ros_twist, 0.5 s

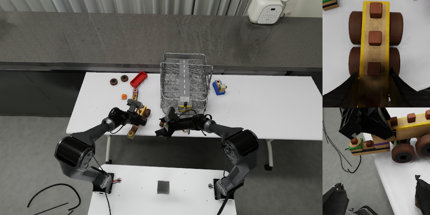R 261 30 112, 9 85 -52, 93 -25 -25, 80. L 315 162 88, 43 -15 -89, -33 -95 0, 31. Camera -130 -2 938, 52 3 -85, 5 -100 -1

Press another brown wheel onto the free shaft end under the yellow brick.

right_twist: {linear: {x: 0.000, y: 0.000, z: 0.000}, angular: {x: 0.00, y: 0.00, z: 0.00}}
right_gripper: {position: 0.080}
left_twist: {linear: {x: -0.006, y: 0.004, z: 0.000}, angular: {x: 0.00, y: 0.00, z: 0.00}}
left_gripper: {position: 0.017}
